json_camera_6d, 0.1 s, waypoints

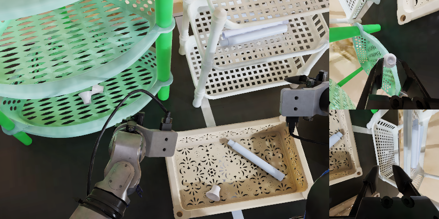R 257 -45 749, -42 -26 87, -3 -95 -30, 29. L -68 36 755, -3 -19 98, -19 96 18, 25. Camera 848, 1 -39 -92
{"right": {"position": [0.257, -0.045, 0.749], "rotation": [-0.906, 0.154, -0.394, -0.030, -0.953, -0.302], "gripper": 0.029}, "left": {"position": [-0.068, 0.036, 0.755], "rotation": [0.982, 0.178, 0.067, -0.187, 0.965, 0.184], "gripper": 0.025}}

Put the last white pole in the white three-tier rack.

{"right": {"position": [0.252, -0.024, 0.760], "rotation": [-0.884, 0.026, -0.466, 0.081, -0.975, -0.208], "gripper": 0.031}, "left": {"position": [-0.098, 0.021, 0.746], "rotation": [0.963, 0.209, 0.171, -0.246, 0.940, 0.237], "gripper": 0.000}}
